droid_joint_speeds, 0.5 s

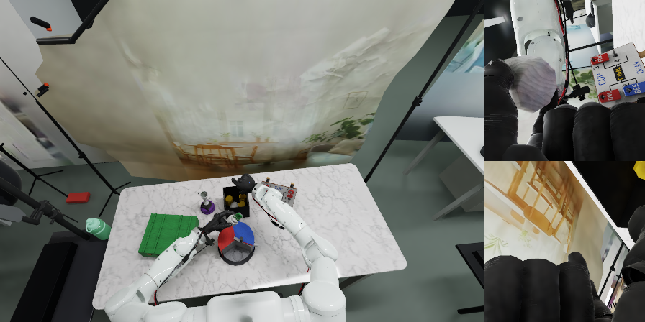R joints -45 -68 42 -70 -73 -13 2, 644 -35 212, 29 44 -85, -80 -38 -46, 61, tips -13 -101 206, -10 -178 205, -9 -122 125, 3 -126 100, 12 -120 79. L joints 64 -41 -31 -94 -40 -28 -7, 406 22 273, -25 -88 41, 84 -40 -36, 44, tips -30 111 221, -23 164 202, -22 124 120, -8 125 110, 5 126 101. Camera -46 -7 1296, 62 -4 -78, -10 -99 -3

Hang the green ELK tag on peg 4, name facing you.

[0.05, 0.28, 0.00, -0.42, 0.00, -0.22, 0.17, 0.53, 0.011, -0.009, -0.002, 0.009, 0.013, -0.003, 0.000, 0.000, 0.000, 0.000, 0.000, 0.000, 0.000, 0.000, 0.000, -0.09, -0.14, 0.00, 0.07, -0.15, 0.38, 0.12, 0.68, 0.000, 0.000, 0.000, 0.000, 0.000, 0.000, 0.000, 0.000, 0.000, 0.000, 0.000, 0.000, 0.000, 0.000, 0.000]
